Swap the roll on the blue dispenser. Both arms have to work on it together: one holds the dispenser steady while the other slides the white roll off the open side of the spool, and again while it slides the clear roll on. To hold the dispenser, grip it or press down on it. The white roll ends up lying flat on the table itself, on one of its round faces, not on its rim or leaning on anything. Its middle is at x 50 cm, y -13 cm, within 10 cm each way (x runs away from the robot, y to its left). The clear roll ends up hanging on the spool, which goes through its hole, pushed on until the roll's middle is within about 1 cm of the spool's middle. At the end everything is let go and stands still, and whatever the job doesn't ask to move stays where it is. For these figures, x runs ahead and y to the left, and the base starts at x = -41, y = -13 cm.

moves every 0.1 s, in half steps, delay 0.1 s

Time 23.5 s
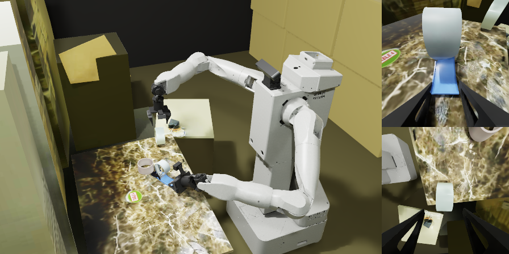C535 R460792685501600494403500476079e515747780 L479822600434551555564499577054e621810546 E500533

R503512510
R503510508498498499500
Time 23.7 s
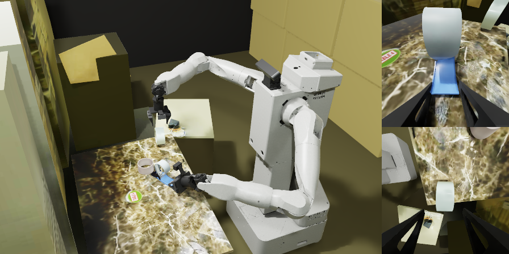C535 R461793686501600494403500476079e516747781 L479822600434551555564499577054e621810546 E500533

R502506505
hold
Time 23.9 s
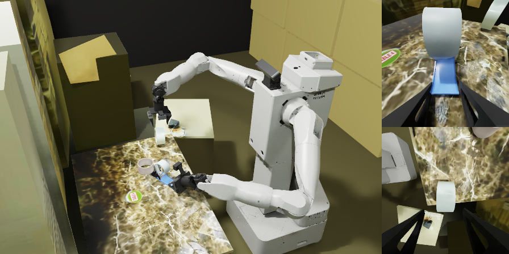C535 R461794686501600494403500475079e516748782 L479822600434551555564499577054e621810546 E500533

hold
hold
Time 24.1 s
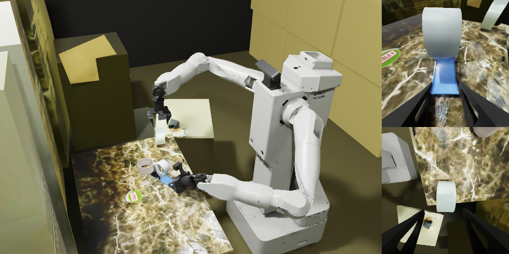C535 R461795687501600494403500475079e516748782 L479822600434551555564499577054e621810546 E500533

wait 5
R494514504500504500495
R487528506500508500495
R492536505500506500493
